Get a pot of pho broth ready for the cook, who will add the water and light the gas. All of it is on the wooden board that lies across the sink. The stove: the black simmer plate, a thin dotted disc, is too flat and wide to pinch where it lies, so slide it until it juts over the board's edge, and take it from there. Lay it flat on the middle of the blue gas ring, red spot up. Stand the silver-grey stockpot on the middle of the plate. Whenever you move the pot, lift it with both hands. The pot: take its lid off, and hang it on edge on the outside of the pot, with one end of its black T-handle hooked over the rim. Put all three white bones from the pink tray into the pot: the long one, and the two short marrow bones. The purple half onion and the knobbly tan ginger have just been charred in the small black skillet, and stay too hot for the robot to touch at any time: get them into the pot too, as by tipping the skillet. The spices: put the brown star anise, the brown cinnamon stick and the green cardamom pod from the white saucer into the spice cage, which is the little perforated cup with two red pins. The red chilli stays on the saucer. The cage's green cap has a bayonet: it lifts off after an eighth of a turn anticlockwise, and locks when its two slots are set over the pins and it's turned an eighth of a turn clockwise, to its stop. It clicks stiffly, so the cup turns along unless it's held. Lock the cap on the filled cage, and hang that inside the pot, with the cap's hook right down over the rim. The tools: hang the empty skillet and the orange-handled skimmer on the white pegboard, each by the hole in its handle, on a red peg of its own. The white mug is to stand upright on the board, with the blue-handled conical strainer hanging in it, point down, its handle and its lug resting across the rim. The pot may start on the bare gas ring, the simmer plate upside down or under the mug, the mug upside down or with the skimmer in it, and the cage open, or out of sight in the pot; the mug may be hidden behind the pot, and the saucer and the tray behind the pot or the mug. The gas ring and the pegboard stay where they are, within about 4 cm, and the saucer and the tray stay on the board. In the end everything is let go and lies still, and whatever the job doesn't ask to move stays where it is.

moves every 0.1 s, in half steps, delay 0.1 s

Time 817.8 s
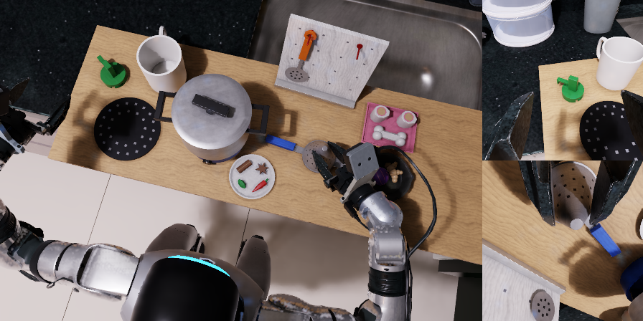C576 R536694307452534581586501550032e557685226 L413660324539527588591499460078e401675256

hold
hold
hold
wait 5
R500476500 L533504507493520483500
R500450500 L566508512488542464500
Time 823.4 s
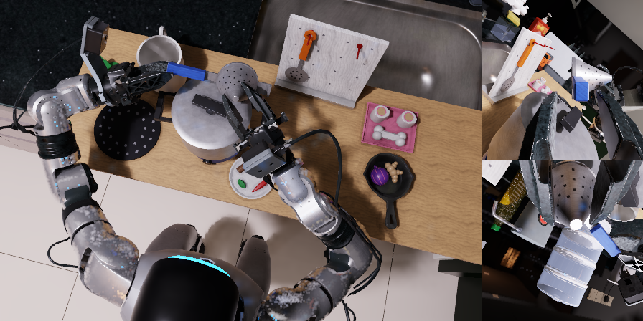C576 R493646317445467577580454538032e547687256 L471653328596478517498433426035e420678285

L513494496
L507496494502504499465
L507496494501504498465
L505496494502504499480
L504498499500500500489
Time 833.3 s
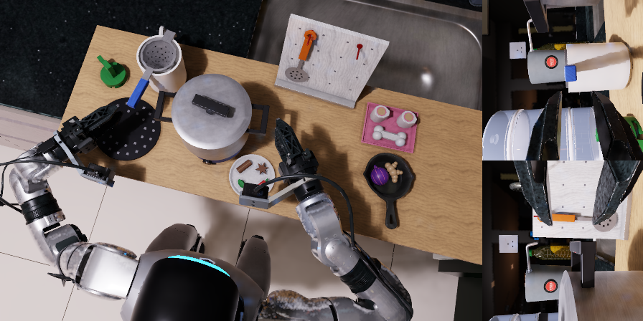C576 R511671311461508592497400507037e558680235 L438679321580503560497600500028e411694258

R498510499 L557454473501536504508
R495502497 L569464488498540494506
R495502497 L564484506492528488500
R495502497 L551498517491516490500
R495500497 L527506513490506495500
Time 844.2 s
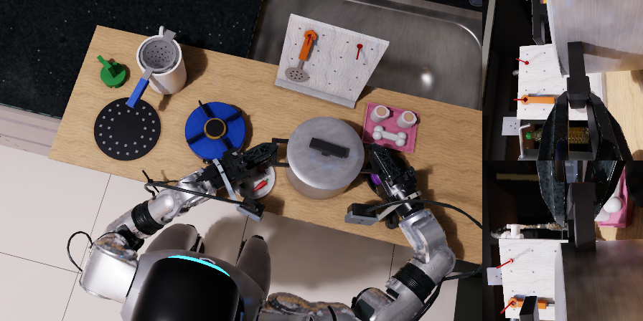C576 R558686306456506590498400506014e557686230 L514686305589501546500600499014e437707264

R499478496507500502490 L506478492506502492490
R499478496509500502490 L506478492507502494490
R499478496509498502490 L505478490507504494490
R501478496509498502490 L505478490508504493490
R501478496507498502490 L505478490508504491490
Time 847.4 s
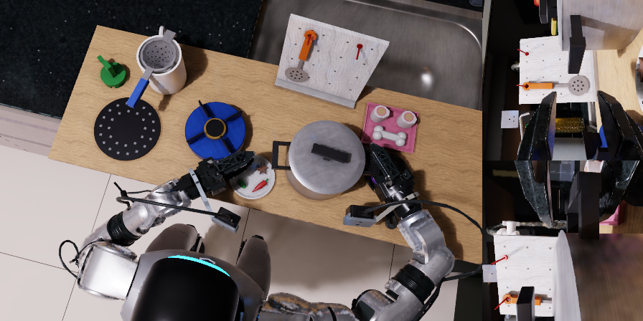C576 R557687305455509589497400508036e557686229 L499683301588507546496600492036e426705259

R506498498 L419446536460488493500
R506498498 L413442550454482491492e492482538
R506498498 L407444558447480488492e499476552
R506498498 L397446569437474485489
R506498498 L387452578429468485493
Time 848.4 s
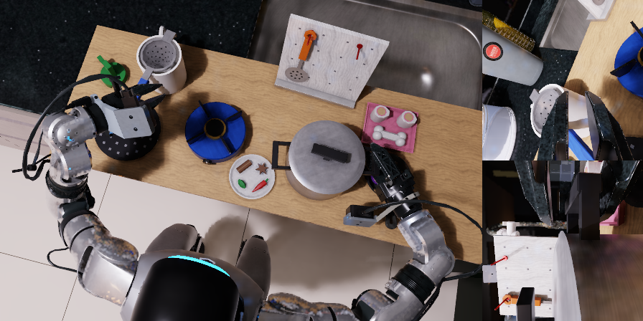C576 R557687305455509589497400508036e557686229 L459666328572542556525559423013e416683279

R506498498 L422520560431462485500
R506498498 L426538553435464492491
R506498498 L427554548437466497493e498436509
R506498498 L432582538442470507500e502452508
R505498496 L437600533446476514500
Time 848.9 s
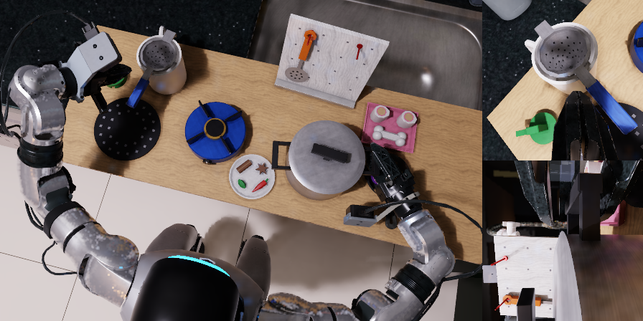C576 R557687305455509589497400508036e557686229 L443673339561564547549516414000e414668282

R506498498 L454610522457488519500
R506498498 L460604514471496521500
R506498498 L473590506481500520500
R506498498 L483568505489502513500e505506503
R506498498 L489534505496500509500e500498500
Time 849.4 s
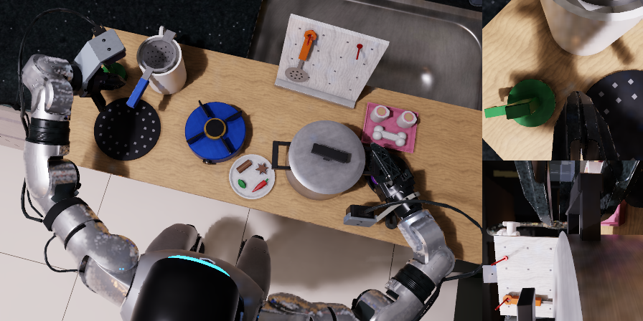C576 R557687305455509589497400508036e557686229 L435696342549582529554498416000e416667285

R506498498 L495512504
R505498496 L500496506
R503498497 L500492506
R506498498 L500492506
R506498498 L500490506
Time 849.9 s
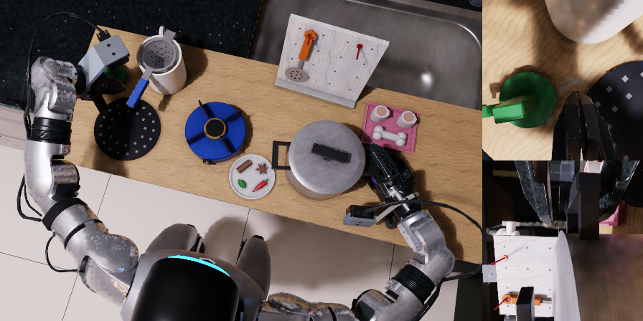C576 R557687305455509589496400508036e557686229 L434699341548583527553497415000e416667285

R506498498 L500490506
R506498498 L500492506
R506498498 L500492506
R505498496 L500492506
R506500498 L500492506
R506498498 L500492506
R506498498 L500492506
R506498498 L499494504
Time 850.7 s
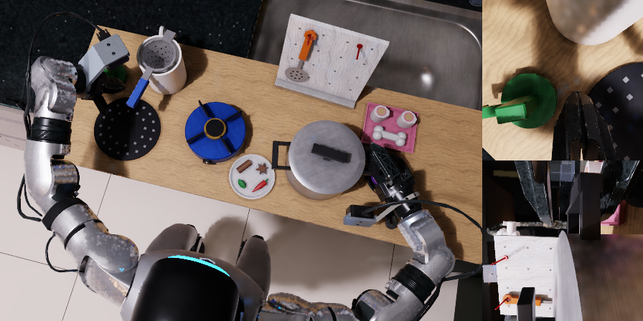C576 R557687305455509589497400508036e557686229 L435699342548583528553498415000e417667285

R506498498 L499496502
R506498498
R506498498
R506498498
R506498498
R506498498
R506498498
R506498498
R506498498
R506498498
R506498498
R506498498 L498514501
R506498498 L498528501
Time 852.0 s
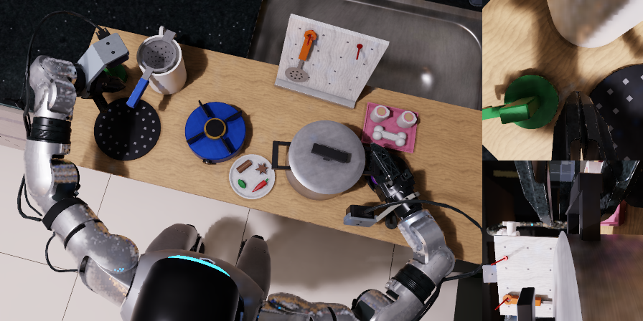C576 R557687305455509589496400508036e557686229 L435698342548583529553498416000e417667285

R504500499 L502538499
R504500499 L504536499
R504498499 L506532500
L506530500
L506522484
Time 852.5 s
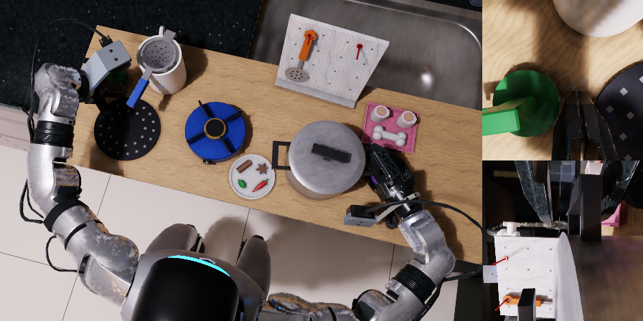C576 R558687305455509589496400508036e557686229 L434705343547583530554500416000e416670283

L505520465e470502469
L506520450494500500500e464498461
L511520443491500496500
L512516442491502496500
L514518440488502495500
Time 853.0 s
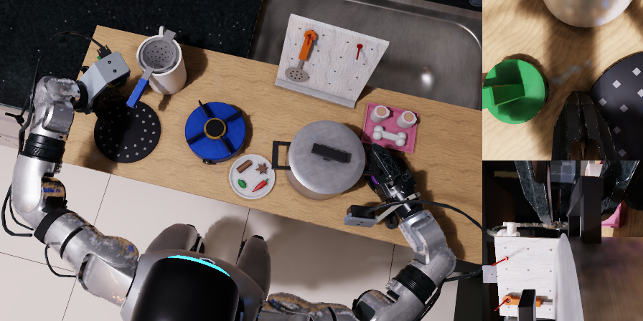C576 R558687305455509589496400508036e557685229 L433704337546581535554506416000e409669277

L511518438488502495500
L511522437486500496500
L509522437484500496500
L509522437484500496500
L507520438486500496500
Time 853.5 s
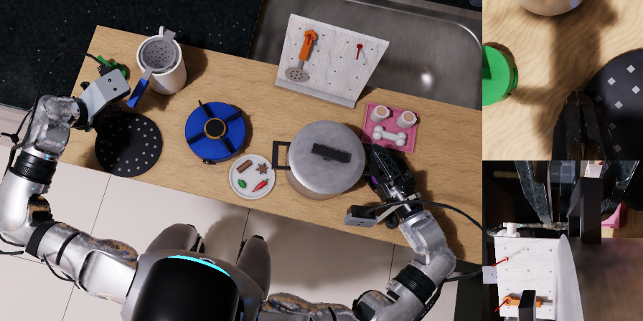C576 R558687305456509589496400508036e557685229 L435703329547581536553507416000e405669270

L505522438486500496500
L503522453484498496500
L501520468485498498500
L499512482485498498500
L497502488485498498500
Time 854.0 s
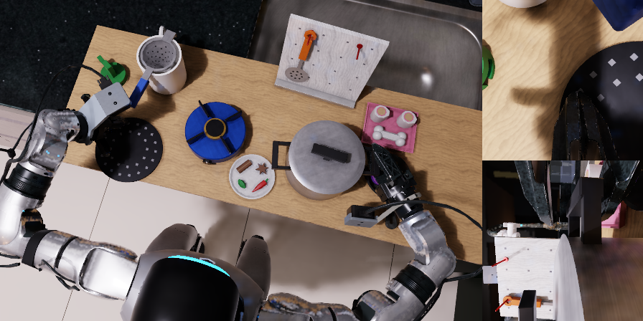C576 R558687305456509589496400508036e557685229 L436703323548580535553505415000e403668266

L496486493485496498500
L494470500491496498500
L494464500
L493468498
L495480497
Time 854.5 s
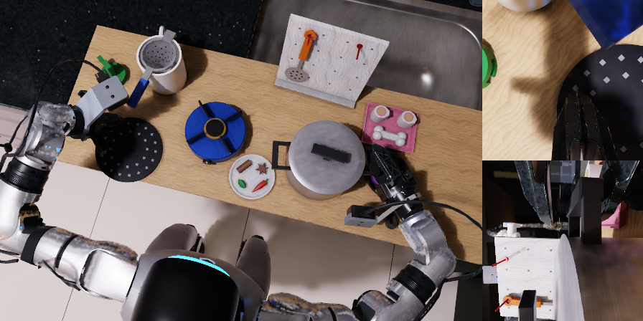C576 R558687305456509589496400508036e557685229 L435698322548583530553500415000e403664267

L498488501
hold
hold
L496502499
L496502499
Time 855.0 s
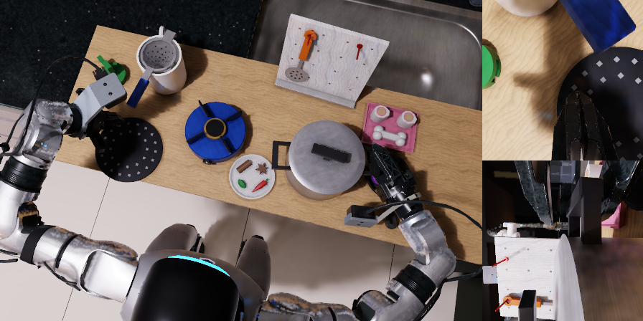C576 R558687305456509589496400508036e557685229 L435697322548582530553499415000e404664268

L496502499
L498502499
L498502499
L498502499
hold
L498502499
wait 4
L503496530510500485500
L510490562522498467500
L507502560523500464500
L497514540521500473500
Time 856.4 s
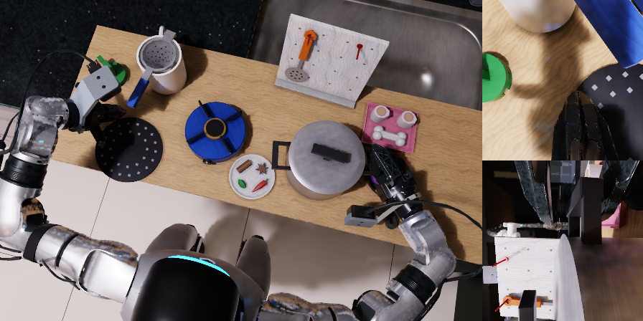C576 R558687305456509589496400508036e557685229 L437696330560571537555497416000e404667269

L494514516513500486500
L498500509509502495500
L502494506
L503498503
L504500501
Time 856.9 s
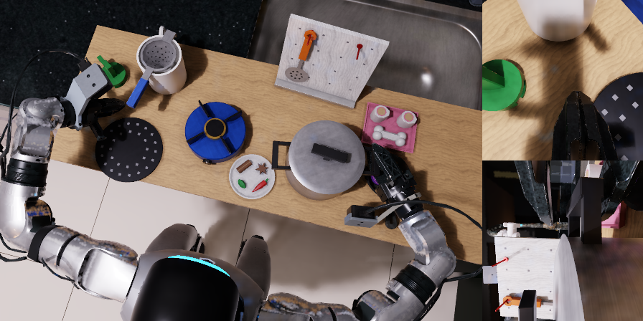C576 R558687305456509589496400508036e557685229 L435698332564565541555498417000e405672268

L504500499
L504500499
L504498499
L504498501
L504500501
L504500499
L504500499
L504500499
L504498499
L504498499
L504498501
L504498501
L504500499
hold
L504500499
L504498501
L504498501
L504498499
hold
L504500499
L504516499
L502534499
L502542499
L502542499
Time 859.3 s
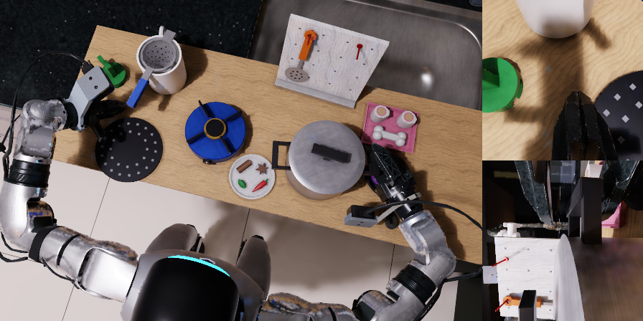C576 R558687305456509589496400508036e557685229 L436702332565565540554498416000e405674268

L502538499
L502536499
L501528489
L499528475
L499526467492498500500
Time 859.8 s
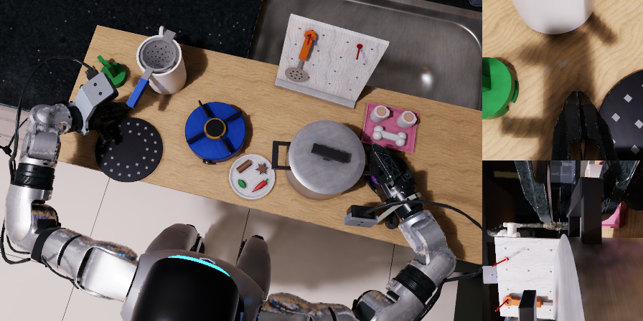C576 R558687305456509589496400508036e557685229 L436704333565562543553503415000e405677267

L502522462489498499500
L502522458487500499500
L504522457487500499500
L504522455487500499500
L506522455487500499500
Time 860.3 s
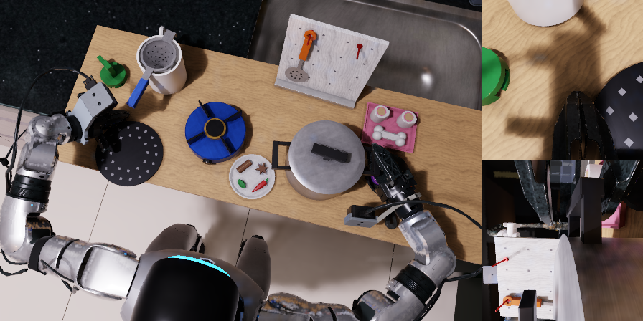C576 R558687305456509589496400508036e557685229 L436704328564562546555505416000e403677262

L506522455487502499500
L506522455487502498500
L506522463487502498500
L504522472487502498500
L504508484487502498500
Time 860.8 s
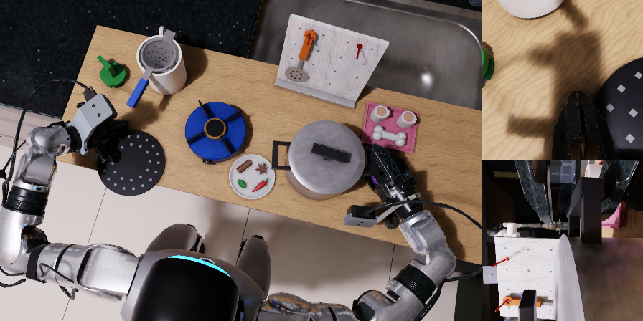C576 R558687305456509589496400508036e557685229 L436704323563563546555505416000e402676258

L504496493487502498500
L501480496487500498500
L500464500493500498500
L501456502
L502454501
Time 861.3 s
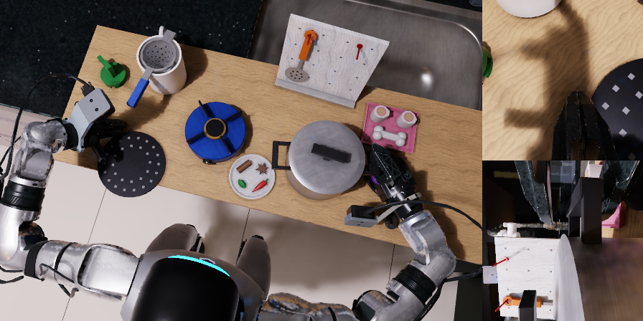C576 R558687305456509589496400508036e557685229 L436701322564566541554499416000e401674259

L502472499
L502486499
L504496499
L502496499
hold
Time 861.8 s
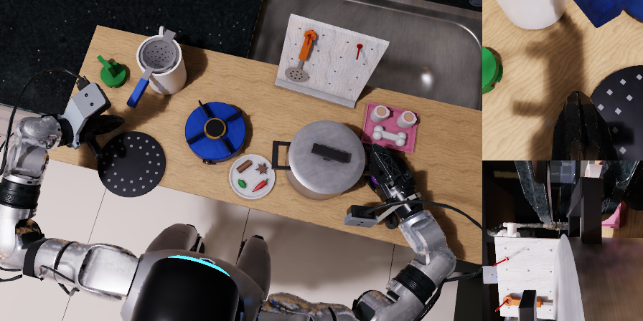C576 R558687305456509589496400508036e557685229 L436697323564565541555499416000e401672260

hold
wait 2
L521494479504488486500
L538488458509476473500
L557474444517472460514
L565462446523472456507
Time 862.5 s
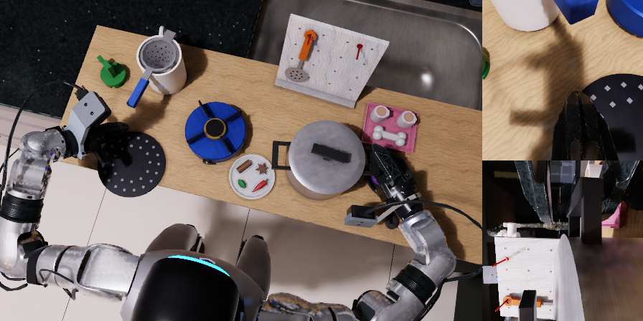C576 R558687305456509589496400508036e557685229 L440696318567557548562494422002e402678254

L568460447526472453505
L567466443523472452500
L558472448520476455505
L549476455517482460500
L538482466514490471500e527500421
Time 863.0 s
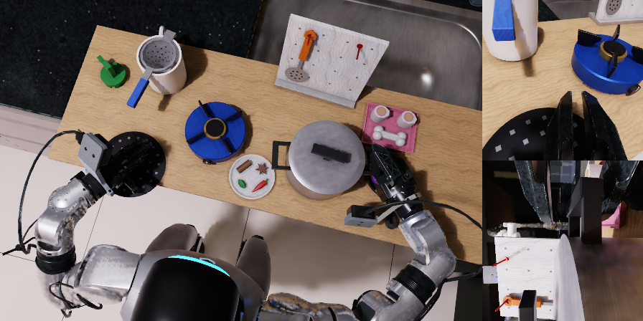C576 R558687305456509589496400508036e557685229 L452689308567520572574480436010e413697239

L532484474510494476500
L527486480508496479500
L528482482509496473500
L530482473510492462507
L529482464508490454507
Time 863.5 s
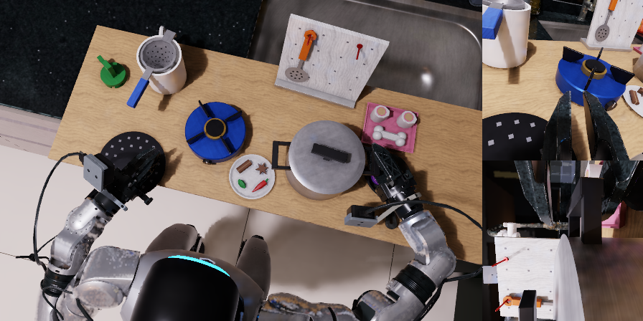C576 R558687305456509589496400508036e557685229 L456686303563504577575472440012e416692224

L523486450504486436510
L519486443503484424507
L502502435493484419509
L495510431485488419506e568444434
L474526431474488418507e535428448
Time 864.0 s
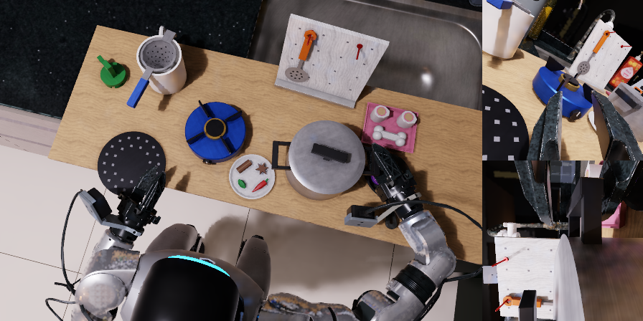C576 R558687305456509589496400508036e557685229 L458688291546477586558435452028e430686207

L458534435466484418500
L442548442459476422500
L437556447454474428500
L443558460456472436500
L447558469458472441500
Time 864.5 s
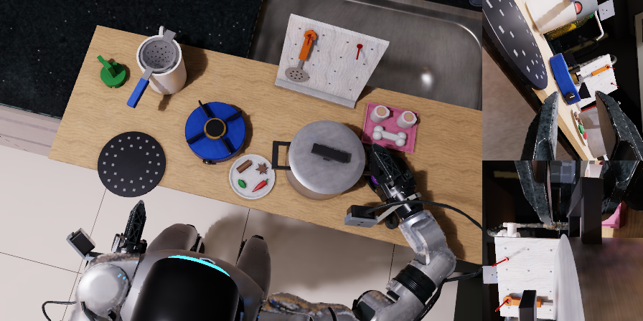C576 R558687305456509589496400508036e557685229 L447698279524485596525405479032e433674201

L464544492468474455500
L477534509475480465500
L493518510486488479500
L501506504492494488500
L506498498496496493500
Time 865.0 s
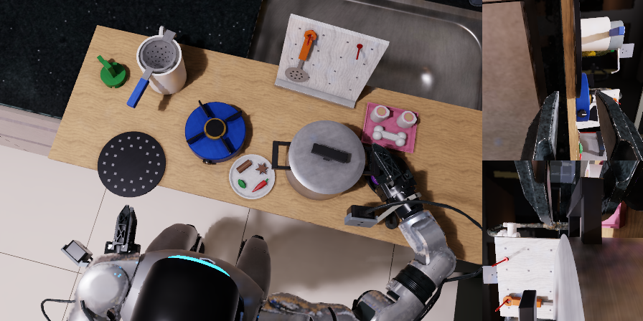C576 R558687305456509589496400508036e557685229 L440707279509499600503400499032e432673201

L507496496498498494500
L507496496498498494500
L507496496498498494500
L507498496498498494500
L507496496
L507496496
L509498495
L509498495
L509498495
L507498496498498494500
L507498496498498494500
L505496496
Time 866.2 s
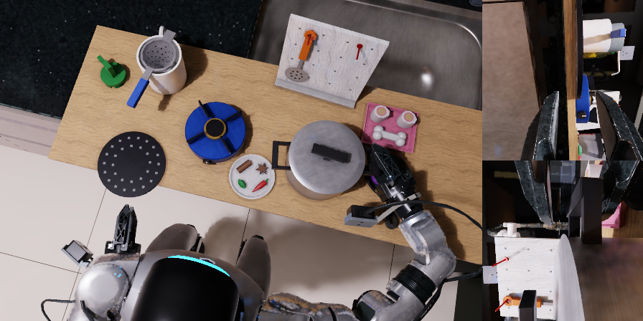C576 R558687305456509589496400508036e557685229 L441707279508500600501400500032e432673201

L505496496
L505496496
L505498496
L505498496
L505498496
L505498496
L503498497
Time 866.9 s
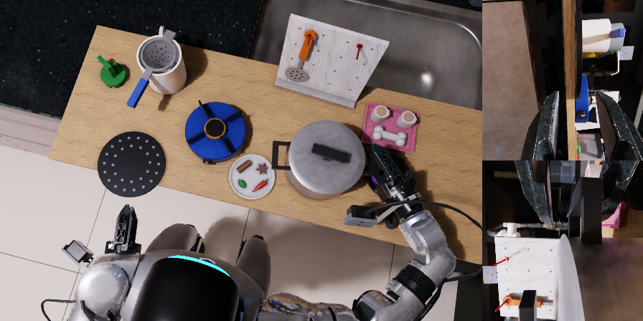C576 R558687305456509589496400508036e557685229 L441707279508500600500400500032e432673201

L503498497
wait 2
L506496515
L509494531
L510494541
L507494540
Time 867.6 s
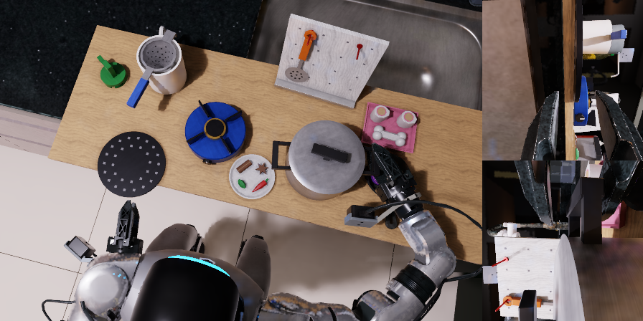C576 R558687305456509589496400508036e557685229 L442706283507500600499400500032e432675202

L504496536
L502498535
L500498523
L501498510e509510502
L501496502500498500467e512502497
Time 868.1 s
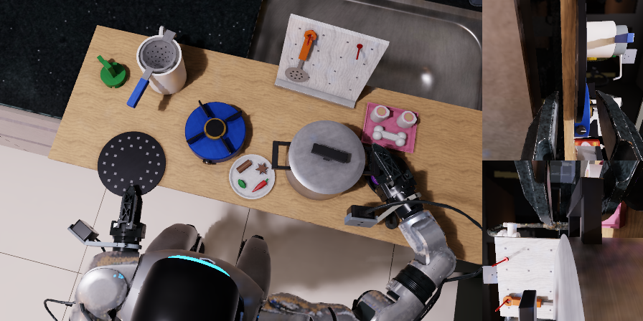C576 R558687305456509589496400508036e557685229 L442706289507501600499400501032e431681204

L502496501500500500467
L502496501501500502482
hold
hold
hold
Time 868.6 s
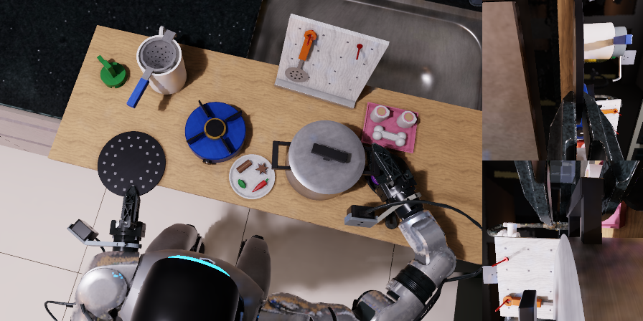C576 R558687305456509589496400508036e557685229 L442706289507500600500400500005e433681203

hold
hold
hold
hold
L502470501502502499496
L502440501506502498496
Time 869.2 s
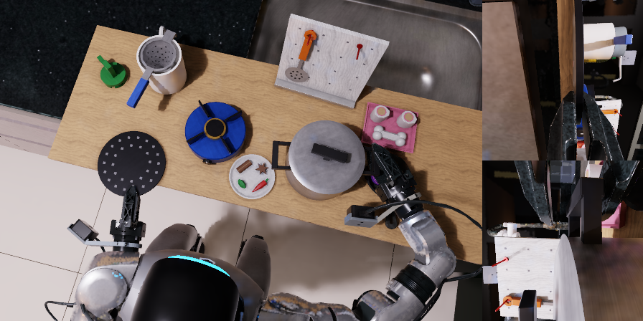C576 R558687305456509589496400508036e557685229 L443705289506502600500400502005e432680203

L509436502514514519496
L516442504522526539496
L518458505530536560496
L514460506538536566496
L509460510547532570496
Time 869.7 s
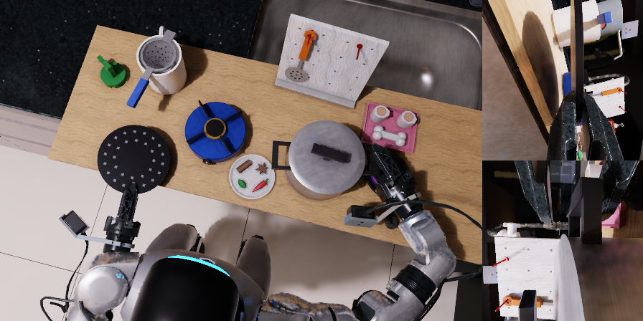C576 R558687305456509589496400508036e557685229 L445697289522496597523403491005e427677204

L507464510549528569496
L507460517554524570496
L506458519554520570496
L505456526555516569496
L508458527555514569496
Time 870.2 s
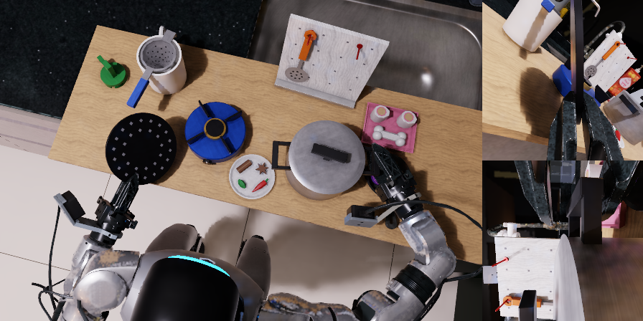C576 R558687305456509589496400508036e557685229 L446690293547482586560434454005e420682210

L513456532557510569496
L516458535557508569496
L522458539559506568496
L529460542561506566496
L535464542562506563496
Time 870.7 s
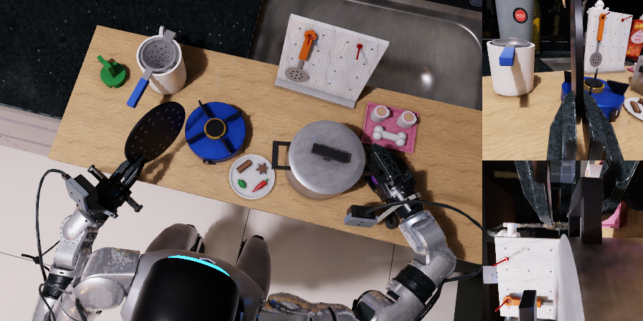C576 R558687305456509589496400508036e557685229 L451682301565479573573493432005e413688222

L541468540562508563496e471518587
L545474539565508560496e478514590
L547478539566510556496
L546486537567510551496
L547492532569510551496
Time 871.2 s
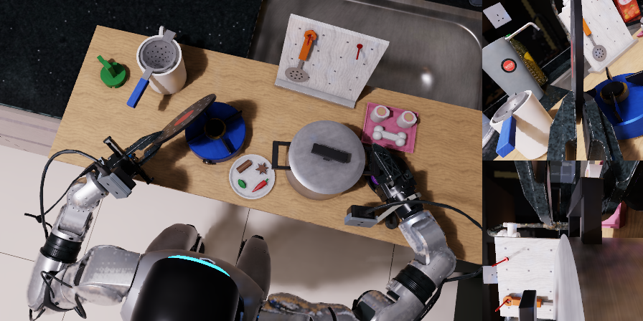C576 R558687305456509589496400508036e557685229 L463676311582483555553560440005e409693242

L541500528570512548496
L536504525570514548496
L525512522570514548496
L516516518572512548496
L500520515564510542496
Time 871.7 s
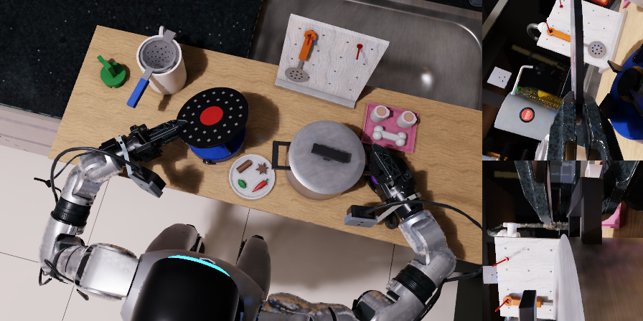C576 R558687305456509589496400508036e557685229 L472678314591491540521594472005e411695256

L491518511556508536496
L488520510535504519496
L491520511520500505496
L493504510509498495496
L493486510508498493496
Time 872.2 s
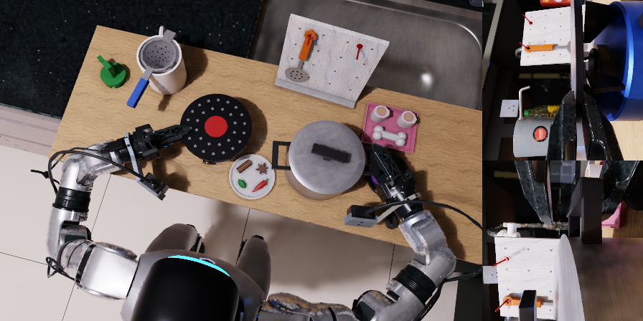C576 R558687305456509589496400508036e557685229 L473687314595502533499600497005e414696261

L493478510507498496496
L493476510507498494496
L495476512507498494496
L495476512507498494496
L495476512505498494496
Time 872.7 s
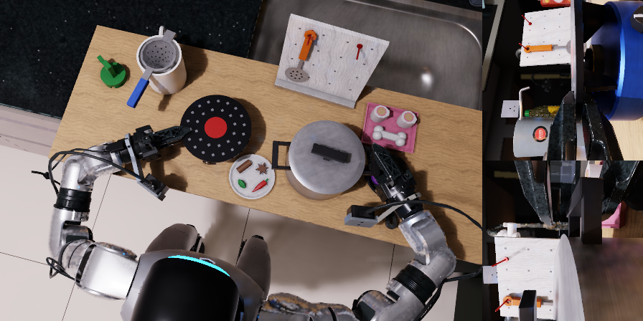C576 R558687305456509589496400508036e557685229 L473688314595501532499600498005e414696260

L495476510505498494496
L495476510505498494496
L495476510505498494496
L495476510505498494496
L495476510505498494496
L494476508505498494496
L494476508505498494496
L494476508505498494496
L496476507505500494496
